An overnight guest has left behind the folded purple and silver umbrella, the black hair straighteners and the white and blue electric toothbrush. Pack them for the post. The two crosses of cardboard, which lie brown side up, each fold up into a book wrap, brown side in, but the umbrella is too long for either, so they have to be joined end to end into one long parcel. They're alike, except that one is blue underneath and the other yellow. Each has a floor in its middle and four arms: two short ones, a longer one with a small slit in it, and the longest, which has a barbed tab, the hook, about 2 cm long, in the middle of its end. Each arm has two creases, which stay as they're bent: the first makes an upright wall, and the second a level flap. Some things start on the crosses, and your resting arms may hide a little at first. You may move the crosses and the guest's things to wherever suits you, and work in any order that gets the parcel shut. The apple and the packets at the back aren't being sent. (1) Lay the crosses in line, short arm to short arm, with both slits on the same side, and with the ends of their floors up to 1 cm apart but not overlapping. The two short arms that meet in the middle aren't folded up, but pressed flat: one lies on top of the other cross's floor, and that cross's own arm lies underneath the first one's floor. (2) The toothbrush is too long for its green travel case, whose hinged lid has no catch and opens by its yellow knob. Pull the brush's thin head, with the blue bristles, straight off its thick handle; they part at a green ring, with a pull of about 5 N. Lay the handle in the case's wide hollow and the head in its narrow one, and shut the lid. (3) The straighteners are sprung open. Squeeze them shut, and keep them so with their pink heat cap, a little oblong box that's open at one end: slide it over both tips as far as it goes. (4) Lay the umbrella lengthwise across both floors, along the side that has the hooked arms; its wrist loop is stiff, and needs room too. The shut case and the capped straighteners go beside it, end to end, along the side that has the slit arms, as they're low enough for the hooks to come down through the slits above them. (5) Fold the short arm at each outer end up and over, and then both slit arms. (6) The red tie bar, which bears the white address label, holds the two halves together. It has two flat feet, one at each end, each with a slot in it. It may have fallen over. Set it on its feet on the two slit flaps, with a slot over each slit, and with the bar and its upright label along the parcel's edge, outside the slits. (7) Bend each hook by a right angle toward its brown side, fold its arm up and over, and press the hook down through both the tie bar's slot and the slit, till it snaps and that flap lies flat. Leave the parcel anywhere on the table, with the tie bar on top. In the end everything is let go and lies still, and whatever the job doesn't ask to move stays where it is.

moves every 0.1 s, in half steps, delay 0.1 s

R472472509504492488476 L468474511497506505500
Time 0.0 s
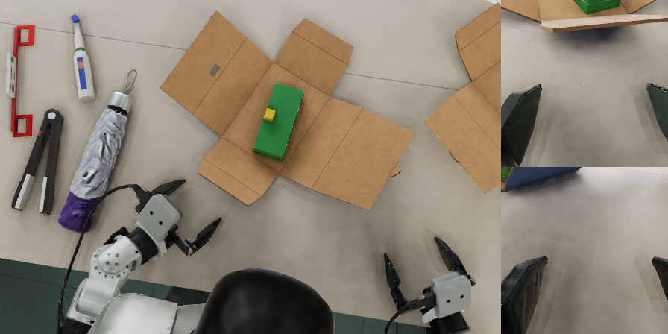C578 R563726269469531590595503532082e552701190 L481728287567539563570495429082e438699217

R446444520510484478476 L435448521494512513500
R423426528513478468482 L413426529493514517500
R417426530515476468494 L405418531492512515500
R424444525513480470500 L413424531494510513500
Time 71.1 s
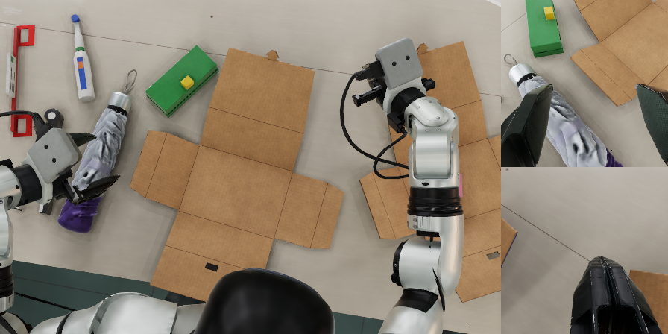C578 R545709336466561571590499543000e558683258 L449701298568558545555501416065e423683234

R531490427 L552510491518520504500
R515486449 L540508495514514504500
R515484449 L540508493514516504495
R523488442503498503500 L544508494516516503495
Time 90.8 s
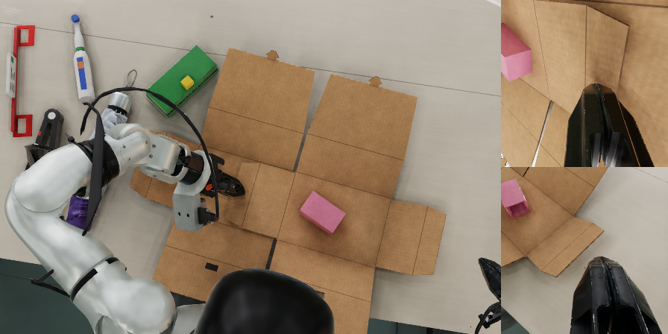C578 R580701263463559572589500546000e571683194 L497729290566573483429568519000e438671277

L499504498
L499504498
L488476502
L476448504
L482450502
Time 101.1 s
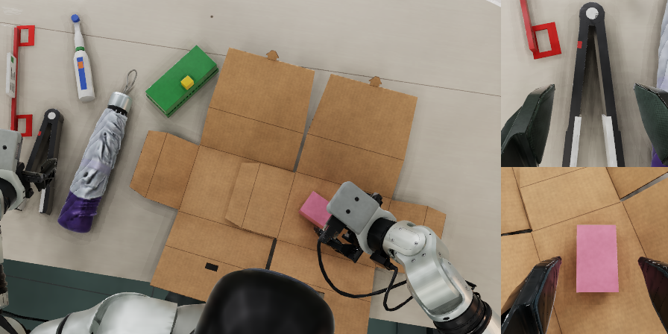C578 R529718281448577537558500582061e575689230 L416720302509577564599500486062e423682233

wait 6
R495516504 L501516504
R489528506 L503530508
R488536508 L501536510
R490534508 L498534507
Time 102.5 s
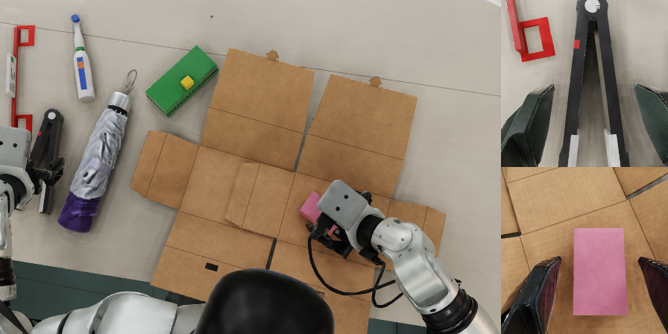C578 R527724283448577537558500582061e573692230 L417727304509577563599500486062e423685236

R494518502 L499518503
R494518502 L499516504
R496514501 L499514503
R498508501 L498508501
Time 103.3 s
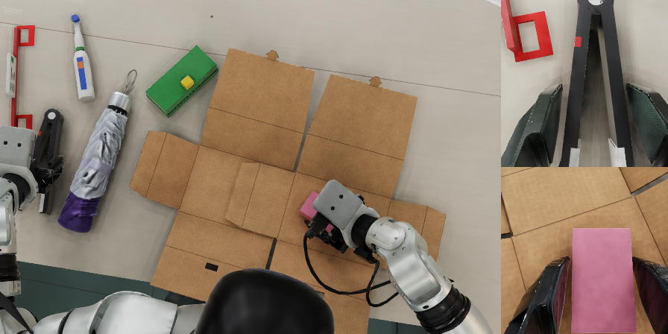C578 R526728284448577537558499582043e572693230 L417730305509577563599500486040e424686237

R502502499499500498464 L500500500500502500477
R501502497499500498464 L500500500500500500486
R501502497498500501464 L500500500500500500486
L500500500501500502486
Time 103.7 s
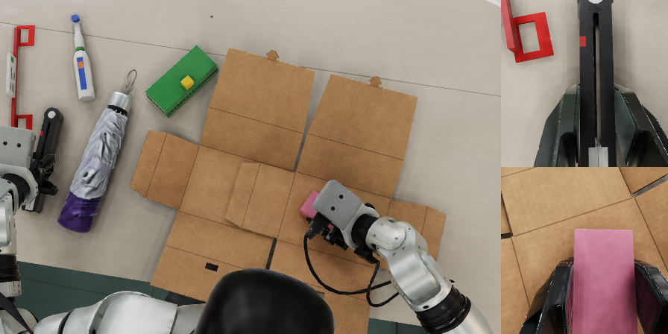C578 R526728284447576537557499582037e572693230 L417730305509576564599500486023e424687236

hold
hold
hold
hold
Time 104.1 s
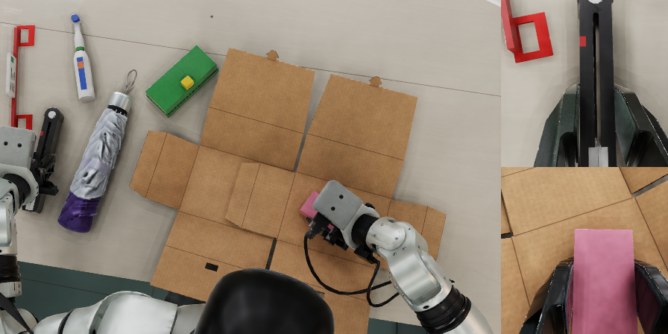C578 R526728284447576537557499582037e572693230 L417730305509576564599500486023e424686236

R500474500 L502474499
R500446500 L504448499
R496436508492500515490 L518432498509508501490
R490440514486500528490 L535428499520516504490
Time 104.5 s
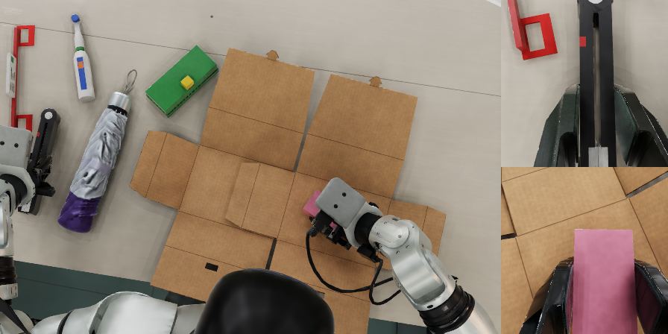C578 R527724284448577536558501582037e572692232 L417726304508577563599502486023e423685235

R492454520480504536490 L553432495529522505490
R489458523480504536490 L563430492532526508490
R491470518486502528490 L550444498527520506490
R492470520488502527490 L549444496528520508490
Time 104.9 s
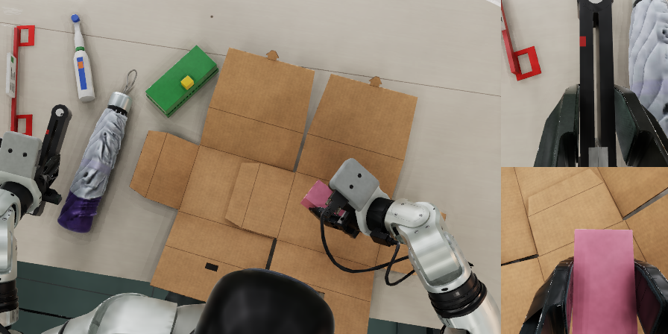C578 R526717286435571528558521579037e572690236 L425716302513568572597508475023e424684228

R490466520487502530490 L553442493530522507490
R490468520490502527490 L544452492523520507490
R492466520488502527490 L549448494526522508490
R490464520487502530490 L552444491528522510490
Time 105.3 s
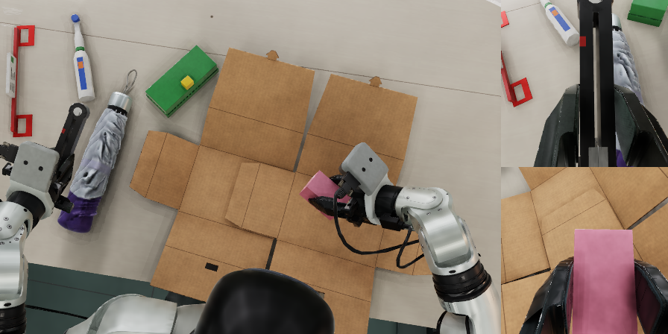C578 R525714289426564523555537575037e571690239 L432708301519558579593516466023e426685223

R489466518490502527490 L546454491523518507490
R491466518488502527490 L547450491524520509490
R490462520487502530490 L551448489527522510490
R491466518490500527490 L542456488523520507490
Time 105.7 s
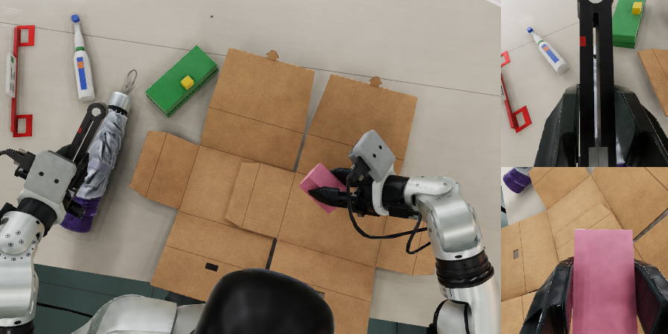C578 R524711291418554520551551569037e570689241 L440699299526547584587526459023e428685219

R491466518489502529490 L549456488526522508490
R490460520485502532490 L554454486528524510490
R489464518490500527490 L544464487521518508490e506490481
R491464518488500527490 L547470489524520509490e508490480
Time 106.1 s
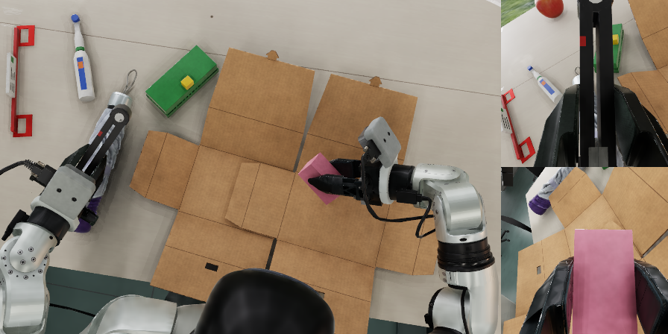C578 R524707294411542517543565563037e569688245 L449692297535536587580537453023e430687216

R491464518485502530490 L554472486526522508490
R489456523481502538490 L570472483534530508490
R489456523480502540490 L573480480535530510490
R489454525480502540490 L577490479535532510490e498460482
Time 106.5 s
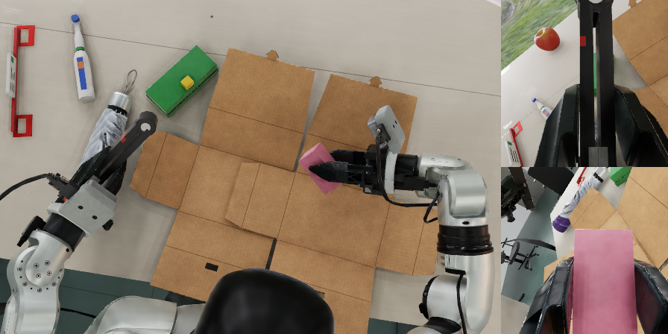C578 R523702297405528515532578554037e566687249 L457687295543524587571550450023e432685213

R491456524480502540490 L581490477538534506490
R491454524479504539490 L579490478540532506490
R491456524479504539490 L578496476537532509490e503524509
R492466515488502527490 L578502474533532510490e499522515
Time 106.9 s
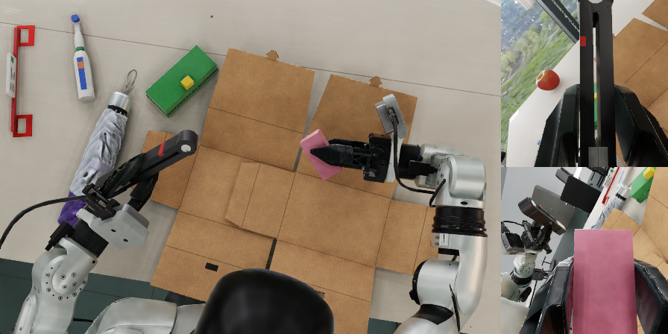C578 R522697301402508516514590541037e563685253 L469686293557509581558566452023e432684211

R494476508498500513490 L578500474532532508490
R494484502504498505490 L572502476534530508490
R494484502505496503490 L572502474532530508490
R494484502505496503490 L573504474532530508490
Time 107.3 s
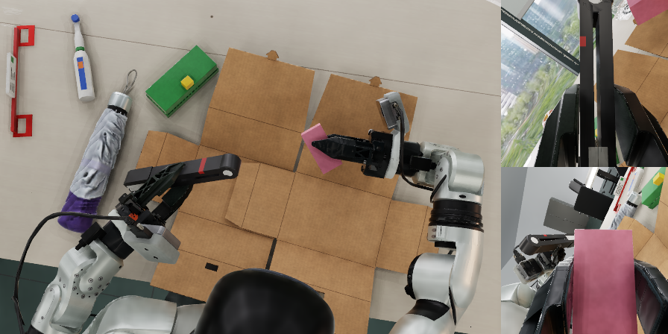C578 R522695302401501517508593536037e562684255 L482685289571497571544580459023e432689215

R492486503 L573504474530530509490
R494490500 L573504474530530509490
R496492499 L573506472530532509490
R496494501 L573510472530532509490
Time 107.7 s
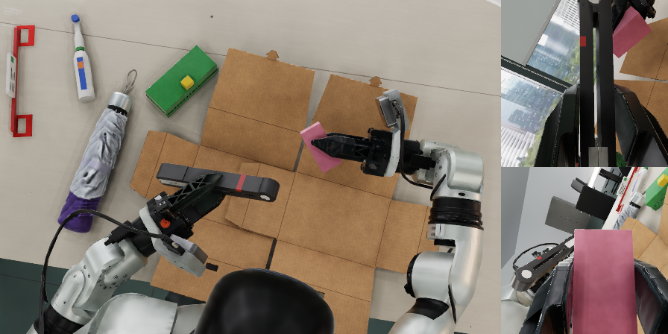C578 R521694302401501516506593537037e561683256 L494685286582490556531590471023e432696223

L573514472530532509490
L573522472530530509490
L574526469530532509490
Re508492497 L574532469528532510490
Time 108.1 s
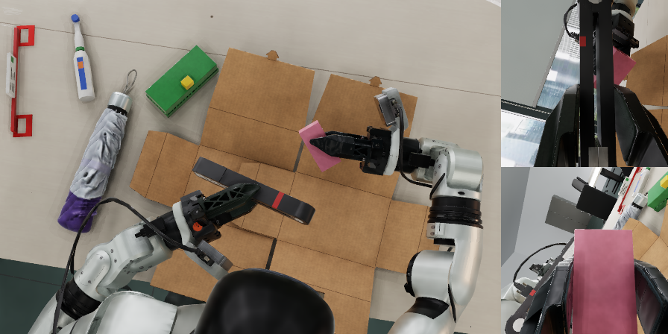C578 R521693302401500515506592538037e561683256 L506687283591486538520597486023e434702233

Re508492497 L573536467528532510490
L572538468528532510490
L573538467530532509490
L573538467530534509490
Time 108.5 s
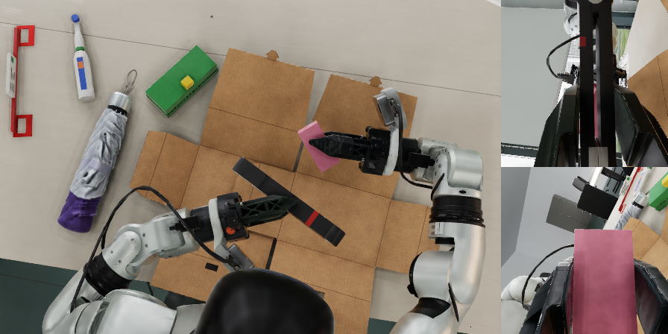C578 R521693302401500515506592538037e562682256 L517693280597488520512599504023e440707243

L573538465528534510490
L566536465527532510490
L559530468523528507490
L549524471519524506490
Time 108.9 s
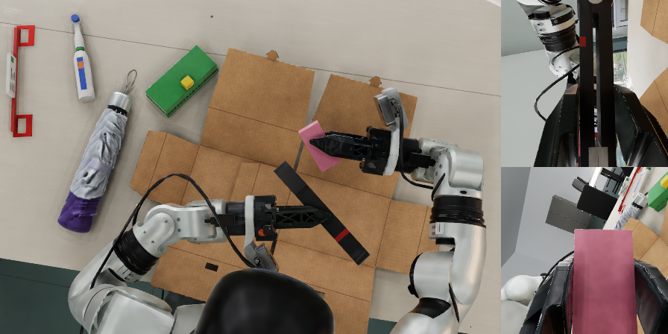C578 R521693302401500515506592538037e562682256 L529699277600493501507597521023e446710252

L532512477511516503490
L527508479509514501490
L525502479508514497490
L527500480508516499490
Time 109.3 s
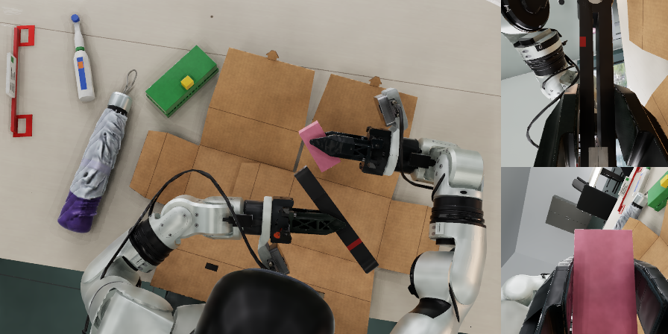C578 R521693302401500515506592538037e562682256 L534703275600498493504595529023e450711256

L523500482508514497490
L523498480506512498490
L521498480506512498490
L522496482506512498490
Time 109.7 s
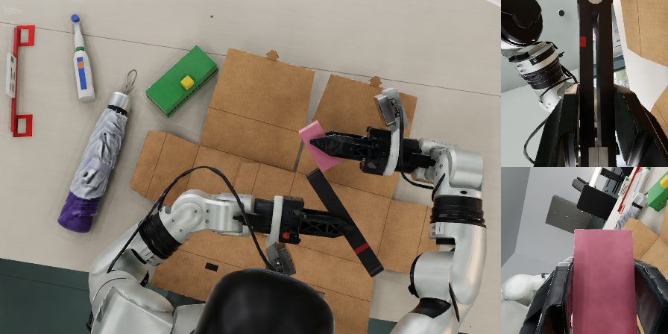C578 R521693302401500516506592538037e562682256 L537705274599500488504594534023e453711259

L520496483506512498490
R495498497 L518492484503510497490
L510490484501508496490
L508488485500506494490
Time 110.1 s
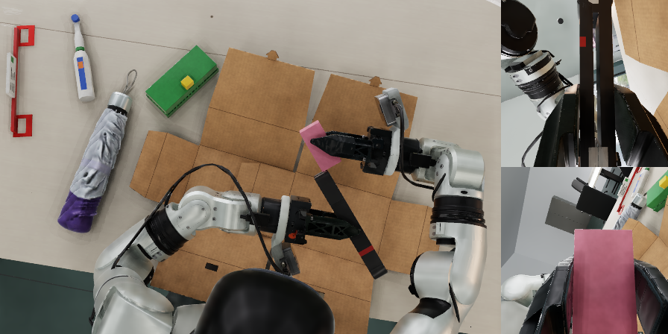C578 R521693302401500516506592538037e562682256 L539706273599502485504593537023e455711260

L506486487500506494490
L506488487498504494490
L506486487498504494490
L505488490
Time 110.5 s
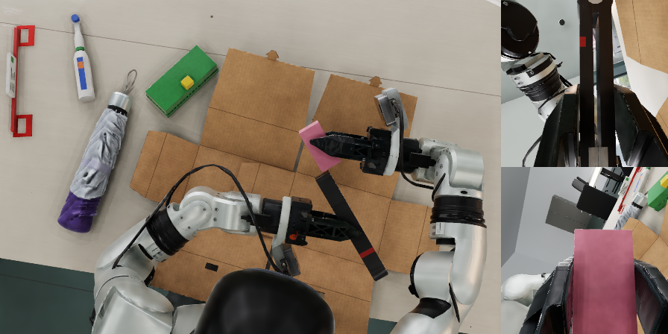C578 R521693302401500515506592538037e562682256 L539706273599501484505593537023e455711260

L504490492
L503494497
L501496497
hold
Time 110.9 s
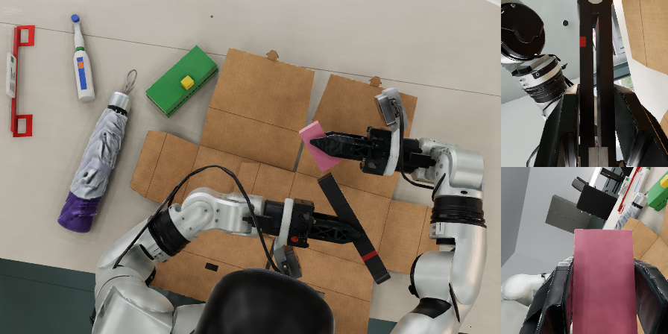C578 R521693302401500515506592538037e562682256 L540705272599500483507593537023e455711260

hold
hold
hold
R494502496
R491504492
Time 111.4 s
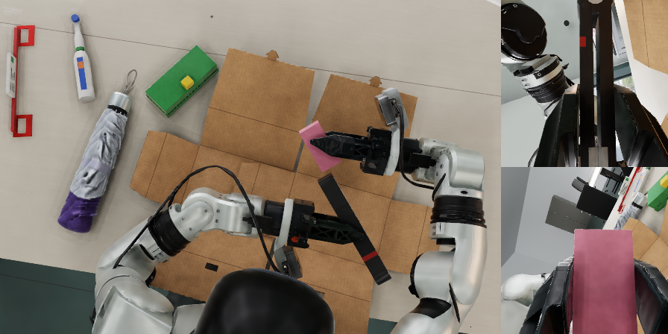C578 R521693302401500515506592538037e562682255 L540704272599499483507593537023e455711260

R486506490499502503490
R486506490
R486504490
R489500493
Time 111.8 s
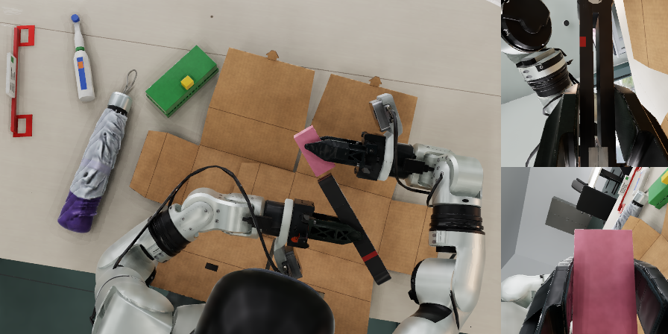C578 R519694301401500516506593537037e563685254 L540704272599499483507593537023e455711260

R494500496
hold
hold
hold
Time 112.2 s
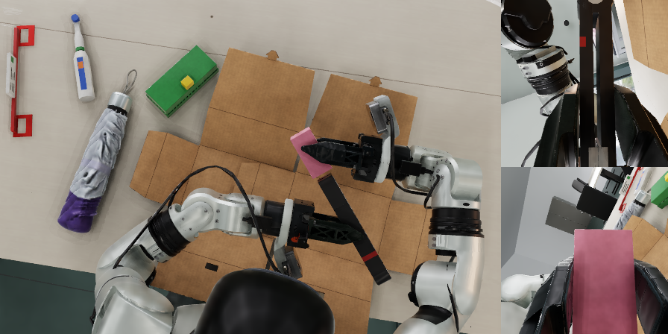C578 R518694300401500516506592538037e563686253 L540704272599499483507593536023e455711260

R499504498
hold
hold
hold
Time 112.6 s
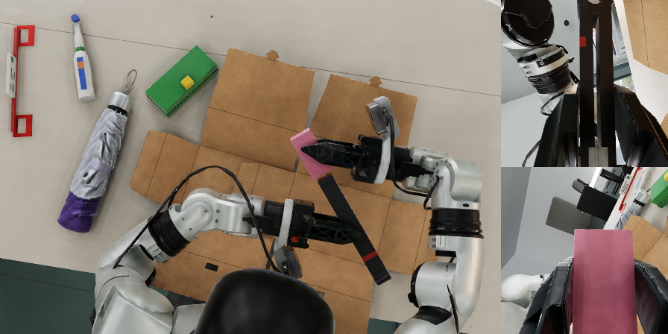C578 R518694300401500516506593537037e563686252 L540704272599499483507593536023e455711260

hold
R503502497
R506504492
R508506487
R510504486
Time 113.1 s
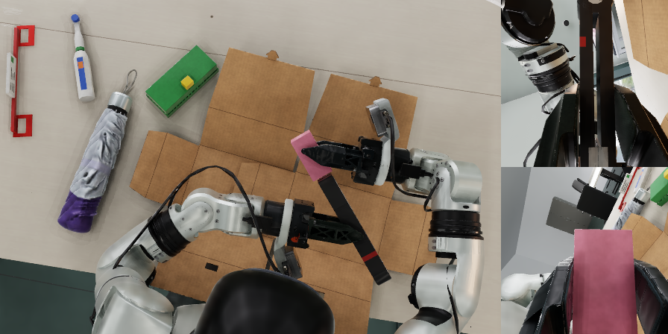C578 R518695299401500516506593537037e563687252 L540704272599499483507593536023e455711260

R506500492
R506500492
R508502491
R508504491
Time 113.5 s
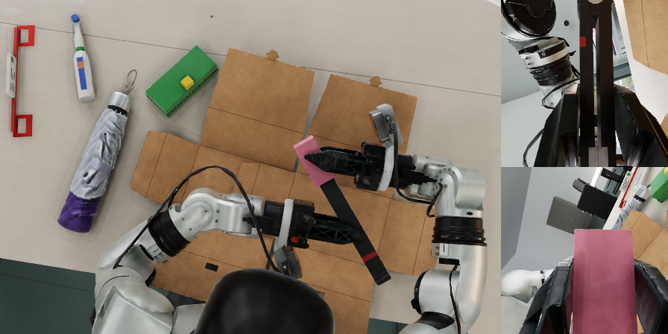C578 R519695297401499516506593537037e565688250 L540704271599499483507593536023e455711260

R505502496
hold
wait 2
R512504485
R520510470
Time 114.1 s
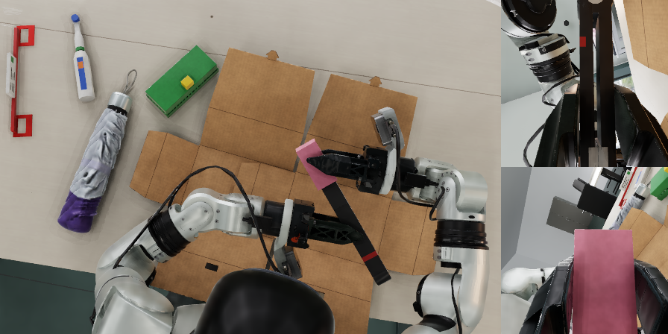C578 R520696296401500516506593537037e566688248 L540704271599499483507593536023e455711260

R523510463
R518506467
R515504474
R508500485
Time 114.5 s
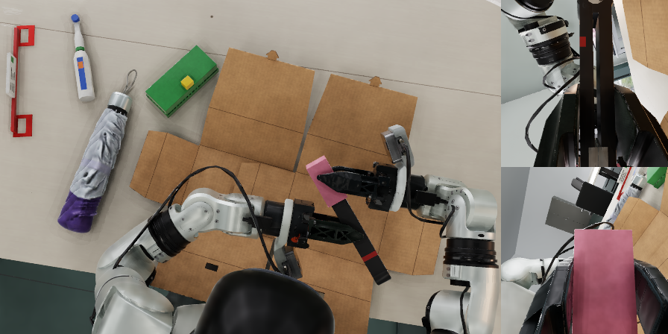C578 R524698291401500516506593537037e569690243 L540705272599500483507593536023e455711260

R507500489
R509502489
R510504486
R509502489
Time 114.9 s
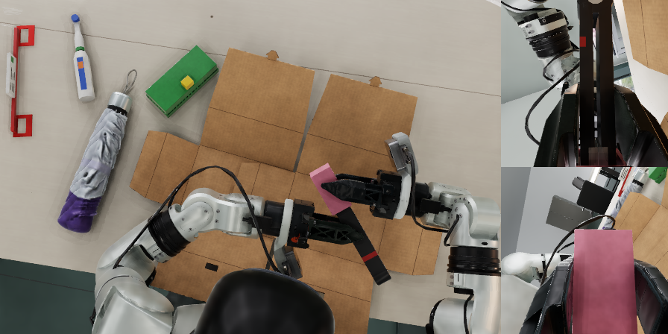C578 R525699288401500516506593537037e570690241 L540704271599500483507593536023e455711260

R509502489
R509502489
R507502489
R504500494
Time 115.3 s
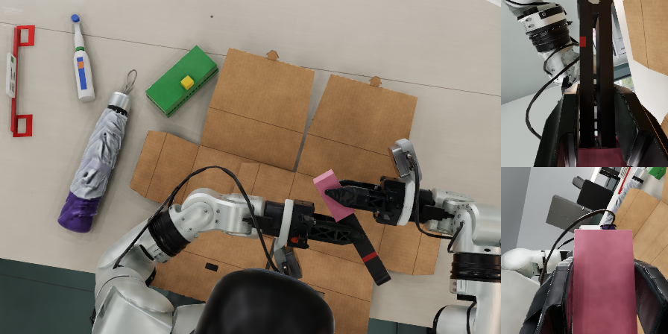C578 R526700286401500516506592538037e571690239 L540704271598499482507593536023e455711260

R505500496 L499500504
R503502497 L500500506
R503502497 L500500506
R503502497 L500500506
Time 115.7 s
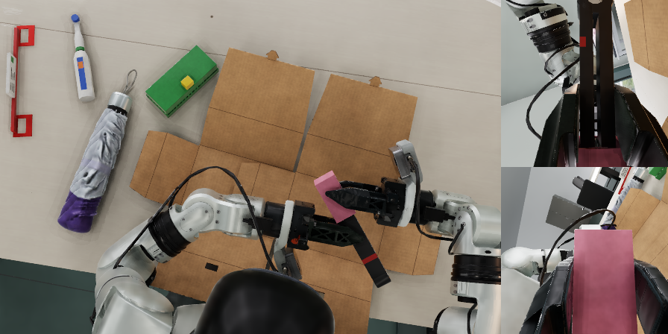C578 R527699286401500516506592538037e571691238 L540704271598499482507593536023e455711260

R503502497 L500500506
R504502499 L500500506
L500500506
L499500504
L499500504
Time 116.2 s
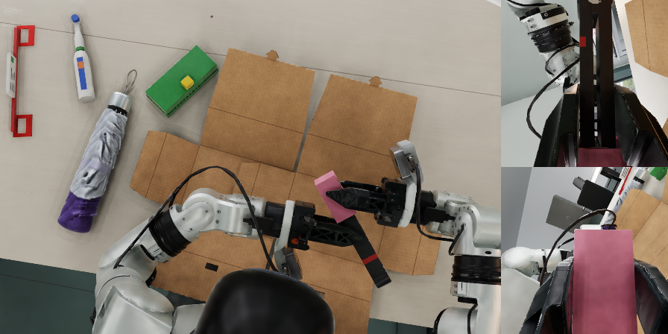C578 R527699286401499516506592539037e571691238 L540704271598499481508593536023e456711260

L499500504
L499500504
L499500504
R500502500 L499500504
R501502502 L499500504
R501502502497502499520 L499500504
R501502502497502499520 L499500504
R499500503499502498518
R497496505 L501506483499508503490
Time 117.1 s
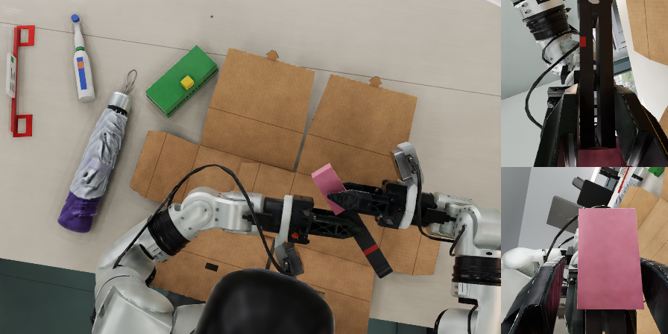C578 R527700285401500517506593536055e571691238 L540704274599499486506593537023e455711260

R497496503 L499504485499508503490
R499498503 L501502489
L501500496
R515498499
